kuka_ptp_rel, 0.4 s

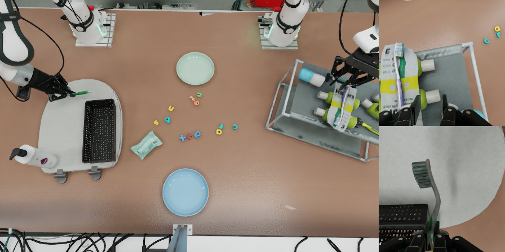R joints -4 -2 -6 -145 41 130 47, 425 -495 134, -1 51 -86, -100 -4 -1, 10. L joints -9 -23 16 -139 -3 127 37, 473 555 320, 21 -15 -97, -50 -87 2, 35. Camera 882 21 1035, -33 0 -95, 0 100 1

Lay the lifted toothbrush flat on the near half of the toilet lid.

R: PTP_REL {A1 -1.43, A2 2.91, A3 -1.22, A4 0.60, A5 0.48, A6 0.52, A7 -3.71}
R: GRIP(0.0)
L: PTP_REL {A1 1.52, A2 1.10, A3 1.59, A4 1.62, A5 1.03, A6 -1.19, A7 0.28}
L: GRIP(34.4)
